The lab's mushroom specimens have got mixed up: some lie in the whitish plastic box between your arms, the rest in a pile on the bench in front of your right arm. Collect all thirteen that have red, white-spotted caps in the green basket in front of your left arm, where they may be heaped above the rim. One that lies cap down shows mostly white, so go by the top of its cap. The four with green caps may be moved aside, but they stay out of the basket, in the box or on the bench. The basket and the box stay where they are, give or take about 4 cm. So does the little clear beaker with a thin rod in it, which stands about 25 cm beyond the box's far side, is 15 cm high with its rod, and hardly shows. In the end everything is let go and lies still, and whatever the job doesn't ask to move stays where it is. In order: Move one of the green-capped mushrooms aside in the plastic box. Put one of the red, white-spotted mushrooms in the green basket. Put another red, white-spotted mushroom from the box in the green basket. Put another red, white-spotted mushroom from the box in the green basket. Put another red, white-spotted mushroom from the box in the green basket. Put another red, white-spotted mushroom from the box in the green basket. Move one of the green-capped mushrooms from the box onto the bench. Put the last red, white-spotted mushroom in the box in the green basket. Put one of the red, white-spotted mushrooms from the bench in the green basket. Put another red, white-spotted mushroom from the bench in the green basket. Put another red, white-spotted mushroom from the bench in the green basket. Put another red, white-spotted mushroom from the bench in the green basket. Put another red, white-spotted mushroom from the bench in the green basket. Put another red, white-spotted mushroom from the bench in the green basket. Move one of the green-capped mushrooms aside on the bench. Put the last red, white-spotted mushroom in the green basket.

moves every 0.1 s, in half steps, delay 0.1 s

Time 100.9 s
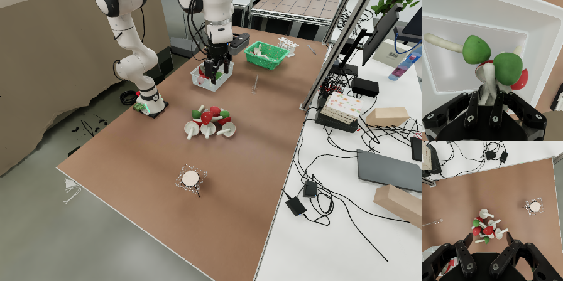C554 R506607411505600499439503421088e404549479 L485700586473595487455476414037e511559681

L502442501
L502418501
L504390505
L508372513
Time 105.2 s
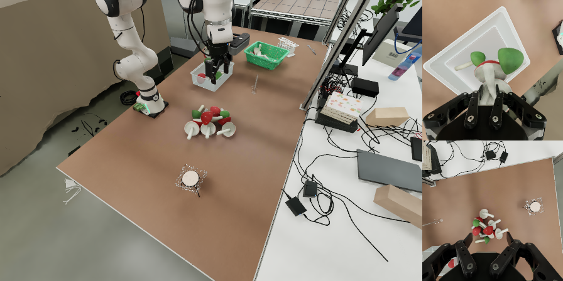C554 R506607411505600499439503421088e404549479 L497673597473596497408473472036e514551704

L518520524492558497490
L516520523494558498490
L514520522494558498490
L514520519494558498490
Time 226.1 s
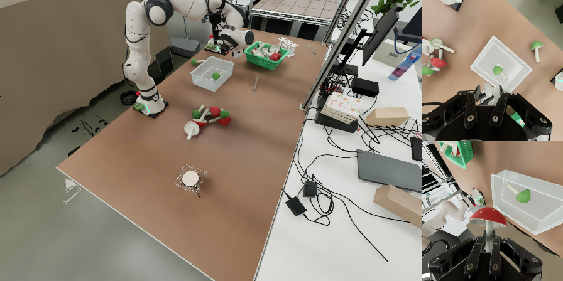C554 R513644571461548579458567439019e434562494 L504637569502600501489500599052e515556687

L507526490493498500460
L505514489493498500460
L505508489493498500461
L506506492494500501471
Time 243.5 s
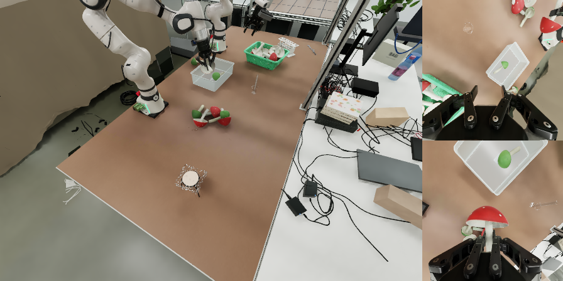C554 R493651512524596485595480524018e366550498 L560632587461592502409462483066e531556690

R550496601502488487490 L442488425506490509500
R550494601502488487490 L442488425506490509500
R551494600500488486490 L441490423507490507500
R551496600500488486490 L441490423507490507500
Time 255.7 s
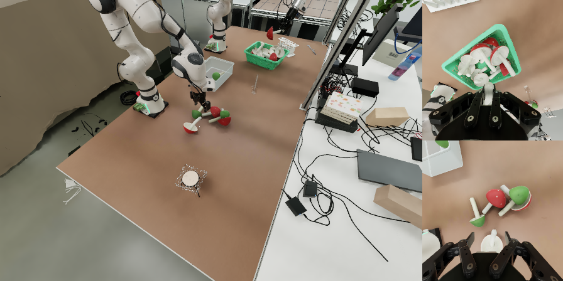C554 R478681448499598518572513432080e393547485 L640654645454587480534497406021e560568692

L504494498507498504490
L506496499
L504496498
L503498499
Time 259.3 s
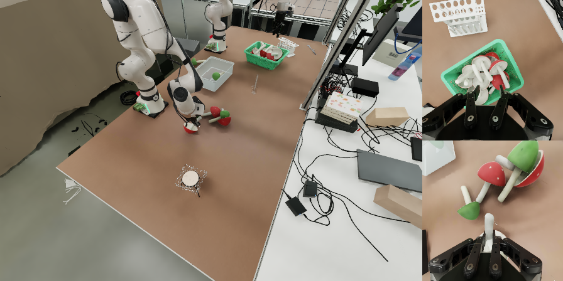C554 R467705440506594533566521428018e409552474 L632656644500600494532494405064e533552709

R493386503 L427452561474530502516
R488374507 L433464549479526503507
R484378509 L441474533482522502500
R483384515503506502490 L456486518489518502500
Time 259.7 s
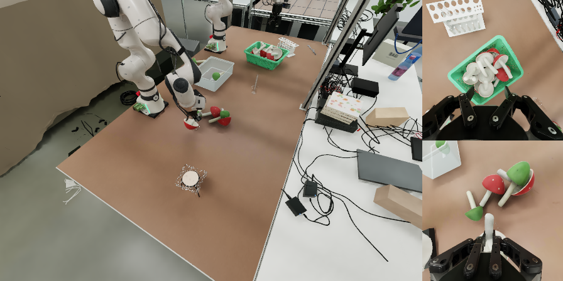C554 R469691440507594533567520428018e400549478 L625649652498599483522484404080e527550721

R483398518502506504490 L469494510493514500500
R482412519501504506490 L477498506496512499500
R483424518500504507490 L483500503497510501500
R483440515500504507490 L486500503497508501500
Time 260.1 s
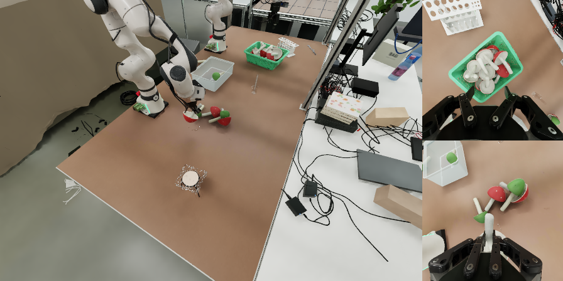C554 R469679442509594534567520428018e389547483 L623649653497598481520482404080e525550726

R482450512500504507490 L489498502497508501500
R483458508500504507490 L489498502497506501500
R482462505500502507490 L492496502
R482464505499502509490 L494498501
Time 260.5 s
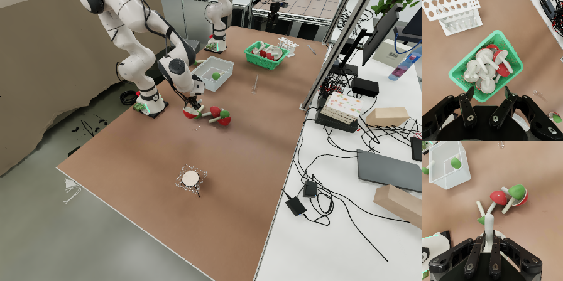C554 R470674445509593534567520428018e385547485 L622649653497598481517482403080e525550726

R483466503499504509490
R483466503499504509490
R483466500497504508490
R481470499497504508490
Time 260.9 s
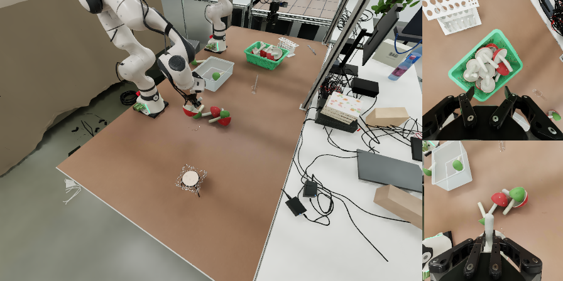C554 R470671446509593534566520428018e383547486 L621648653496598480516481403080e524550727

R481476497499504509490
R481480497499502509490
R479484495499502509490
R480486494499502509490
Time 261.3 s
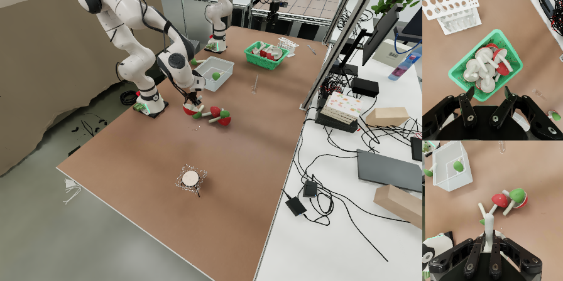C554 R470670446509593534567520428018e381547487 L621648653496598480517481403080e524550727

R480486494499504509490
R485486494498504506490
R491490496
R496494499
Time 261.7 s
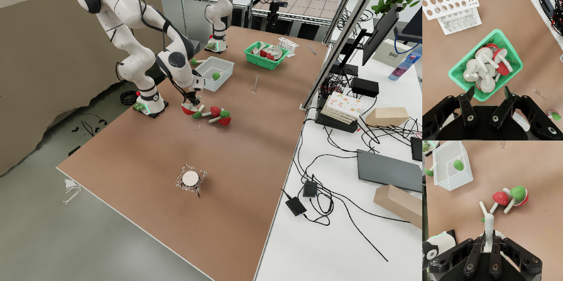C554 R468668445507594534565522427018e381547488 L621648653496598480517481403080e524550727

hold
hold
hold
hold
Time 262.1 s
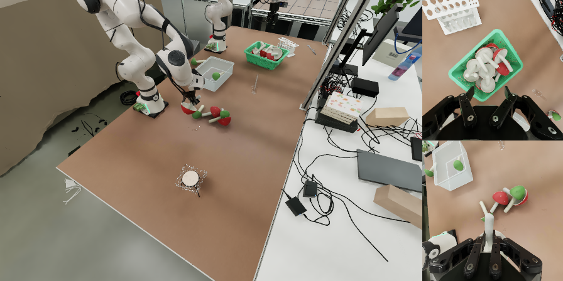C554 R468668445506594533565522427018e380547488 L621649654496598480517481403080e524550727

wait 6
R505498513503498499490 L488494489500500500485
R513494528506498499490 L474492482498500499485
R522488553510496500490 L452486467497500498488
R532480575513494499490 L432478454
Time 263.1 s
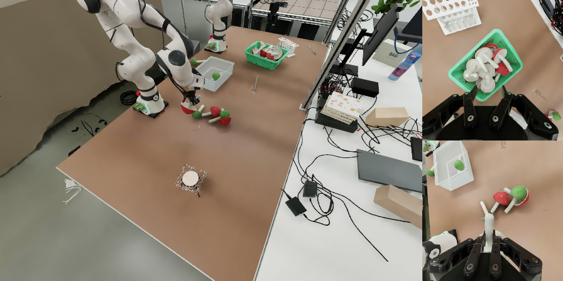C554 R468668447505594534565523428018e380547488 L620648652496598480516481403065e524550727

R540474590517494497490 L416474445495498497500
R543470597518494498490 L406472446495498497500
R545466598519496496490 L404472449493498496500
R546464596519496496490 L404474452493496496500
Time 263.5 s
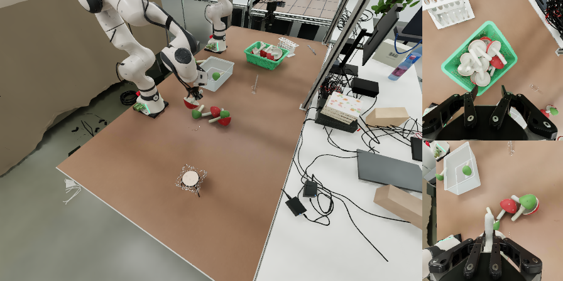C554 R472666460503591541568529432018e380547489 L610644643496598478514479403065e521550730

R546464596519496496490 L408474454493496496500
R544464595519494496490 L409476453495496494500
R544464595519494496490 L412478452493496493500
R544466595518494498490 L413478450493496493500
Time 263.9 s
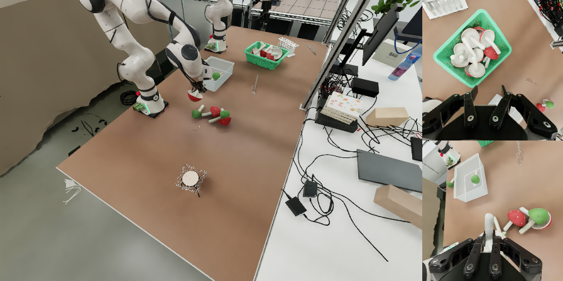C554 R477663473502587549571533438018e381547489 L598640635497597477513477403065e517551734

R546466596520496499490 L413480450493496493500
R546468596520496499490 L416480450491494492500
R549472596520494499490 L415480447491494492500
R548474593520494499490 L416480445490494493500
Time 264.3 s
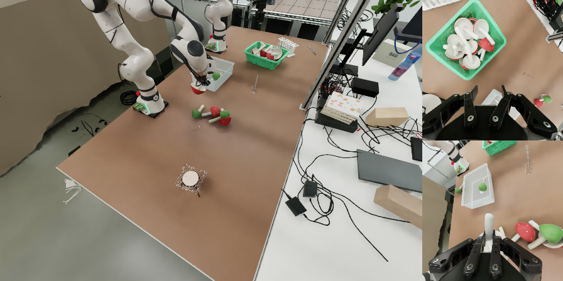C554 R481659487500583555573538443018e382547489 L586637627498597475512476404065e513551736

R550476594520494499490 L416482445490494493500
R550476594520494499490 L418482447490494493500
R550476594522494500490 L418484447490494493500
R550474594522494500490 L419482448488496492500
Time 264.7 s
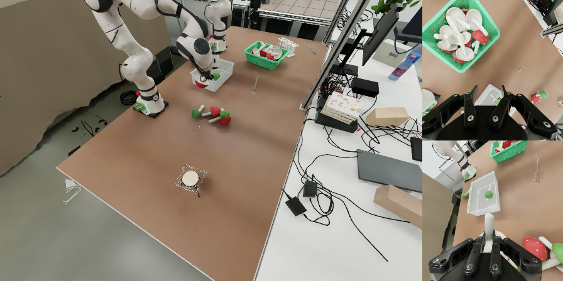C554 R486656500498579562575542449018e385547489 L575633618500596473511474404065e511551737

R550476594522494500490 L419482448488496492500
R550476594520494499490 L419484448490494493500
R550478594520494499490 L419484448489494495500
R550478594520494499490 L421484446489494495500
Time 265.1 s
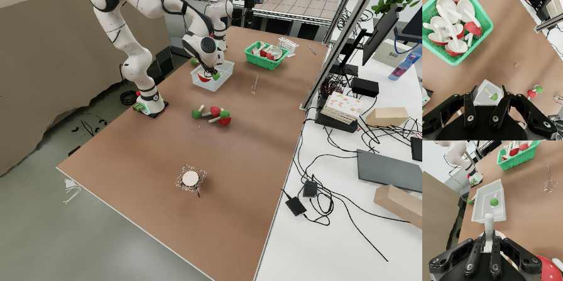C554 R491654513496573568577546455018e390547489 L563631610501596471509471405065e510552737

R550478594522494500490 L423482446489494495500
R550478594522492500490 L423480446490494493500
R550478594522492500490 L423478443490494493500
R551480595520492499490 L423478438489494495500
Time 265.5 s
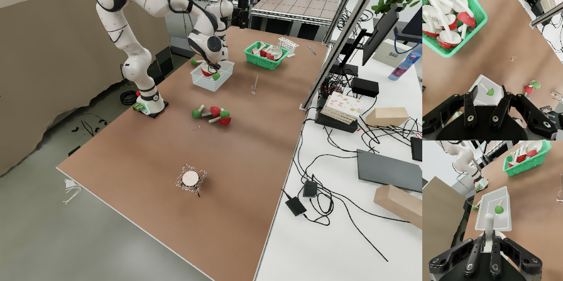C554 R495651526492567574578550462018e396547490 L551628603503595468508468406065e508551736

R551480595520492499490 L425478437489496495500
R551482595521492497490 L426482435491496496500
R551482595521492497490 L427482433491496496500
R552482594521492497490 L426484431491494496500
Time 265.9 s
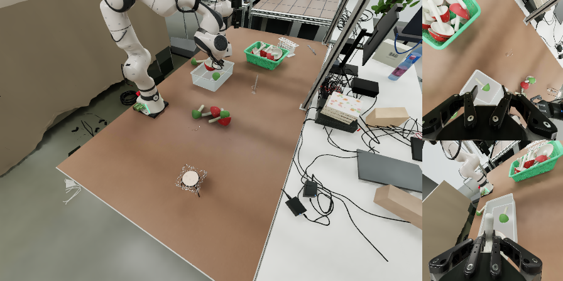C554 R500649540489562578579553469018e403548491 L540625596504594466507465406065e507551734

R551484593521492497490 L427484429491494496500
R552484594524492497490 L427484429491496496500
R551484595524492497490 L429484430492496494500
R550486590522492496490 L434486433492496494500
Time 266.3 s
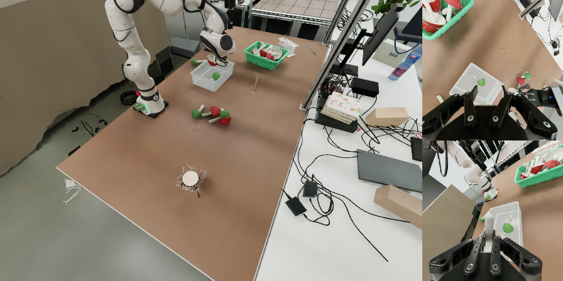C554 R505647553486555583579556476018e410550492 L528623587504593463507463407065e507551730

R543490568518492495490 L453488449492494494500
R538490557515494496490 L466490458492494494500
R536490551515494496490 L479492467493494493500
R533488547515496496490 L484492470495496494500
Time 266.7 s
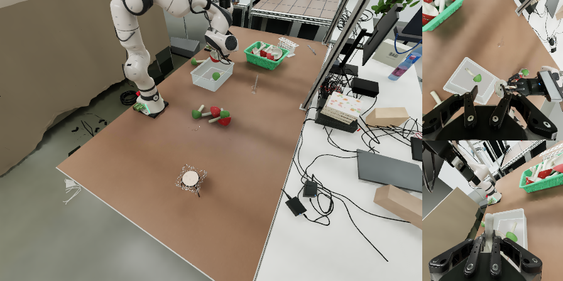C554 R509646562483550585579558481018e416552493 L521622582505592462506462408065e507550727

R530490545513496495490 L486494474495496494500
R527492538511498495490 L489494478493496496500
R524492533511498495490 L494496481493494496500
R523492530511498495490 L497496486495494494500
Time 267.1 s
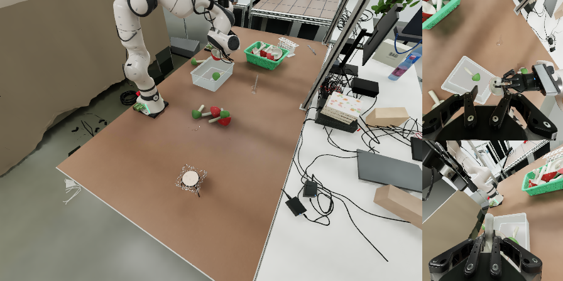C554 R511646566482548586580558484018e419553494 L519622580505592462506461408065e507550725

R524492529511498495490 L499498487495494494500
R521492529511498495490 L499498487495494494500
R521494529511498495490 L501498488493496496500
R519494525508498496490 L500498490495496497500
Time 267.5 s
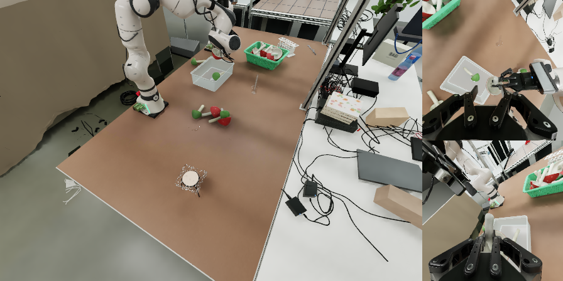C554 R512645569482546587580558486018e421554494 L519621579507592461507460408065e507550725

R518494520508498496490 L501500496
R517494514508500496490
R515494510508500496490
R515496510508500496490
